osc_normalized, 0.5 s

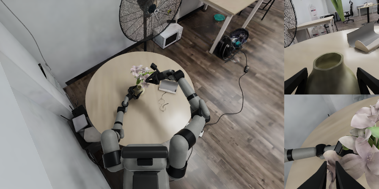R 538 -18 299, -2 90 -44, 90 -18 -40, 12. L 607 50 73, 67 -74 5, -72 -66 -22, 69. Camera -82 -3 1201, 49 2 -87, 0 -100 -2

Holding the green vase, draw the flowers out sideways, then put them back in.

[0.011, 0.113, -0.041, -0.009, -0.002, -0.021, 0.87, -0.002, 0.001, -0.004, 0.000, 0.000, 0.000, -0.50]
